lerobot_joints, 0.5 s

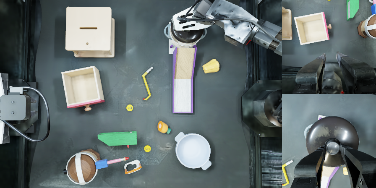R joints -39 6 15 -10 57 44, 275 -160 128, 25 7 -97, 24 -97 -1, 23. L joints -3 -46 32 2 81 -7, -1 275 273, 2 -40 -92, -100 -6 0, 19. Camera -3 1 854, 6 -1 -100, 0 -100 1
{"right_j1.pos": -38.6, "right_j2.pos": 5.8, "right_j3.pos": 15.1, "right_j4.pos": -10.4, "right_j5.pos": 56.7, "right_j6.pos": 43.6, "right_grip.pos": 39, "left_j1.pos": -3.1, "left_j2.pos": -45.5, "left_j3.pos": 31.9, "left_j4.pos": 2.3, "left_j5.pos": 80.6, "left_j6.pos": -6.9, "left_grip.pos": 31}

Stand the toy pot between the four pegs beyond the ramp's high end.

{"right_j1.pos": -38.3, "right_j2.pos": 6.2, "right_j3.pos": 16.6, "right_j4.pos": -10.4, "right_j5.pos": 54.8, "right_j6.pos": 44.1, "right_grip.pos": 0, "left_j1.pos": -5.1, "left_j2.pos": -48.1, "left_j3.pos": 36.2, "left_j4.pos": 1.4, "left_j5.pos": 82.3, "left_j6.pos": -5.4, "left_grip.pos": 31}
